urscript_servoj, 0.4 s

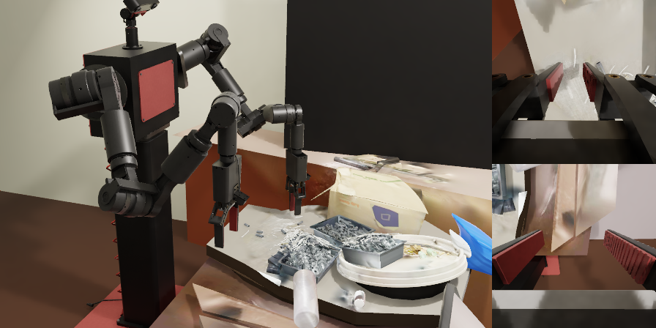R joints -71 62 126 -111 44 143 16, 433 -435 217, -2 1 -100, -1 -100 -1, 86. L joints 41 94 -63 -73 -30 104 -100, 448 192 36, 0 1 -100, 67 -74 0, 32. Camera 937 -1676 912, -32 88 -34, 94 34 0
servoj([-1.2318, 1.0740, 2.2055, -1.9374, 0.7733, 2.4959, 0.2709]) # right
rq_move(0) # right
servoj([0.7172, 1.6330, -1.0940, -1.2767, -0.5226, 1.8182, -1.7428]) # left
rq_move(161) # left

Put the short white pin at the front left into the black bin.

servoj([0.7139, 1.6266, -1.1003, -1.2666, -0.5248, 1.8136, -1.7397]) # left
rq_move(162) # left
